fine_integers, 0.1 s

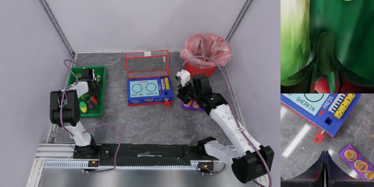R 263 -170 187, 59 49 -64, 63 -78 -1, 0. L 370 339 20, 46 11 -88, 24 -97 0, 28. Camera -159 7 949, 49 3 -87, 1 -100 -3
26250,-17048,18747,-24606,-8686,-11430,0,37020,33851,2041,-29692,-3610,-7496,2807

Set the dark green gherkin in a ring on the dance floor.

26237,-17053,18737,-24605,-8686,-11430,0,37117,33734,1942,-29746,-3485,-7382,864
